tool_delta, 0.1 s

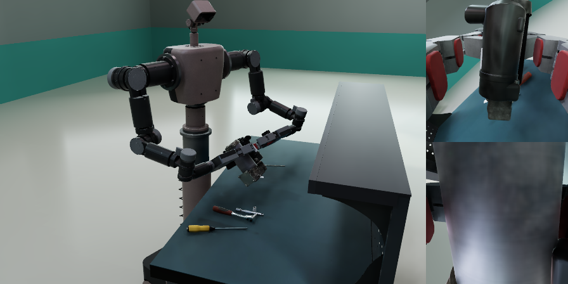R 166 665 1698, 67 3 74, -60 61 52, 17. L 184 654 1716, -66 -1 -75, -56 67 49, 100. Base. Camera 883, 0 34 94, 100 0 0

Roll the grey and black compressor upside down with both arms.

R500500500500500500485 L500500500500500500499 B500500500
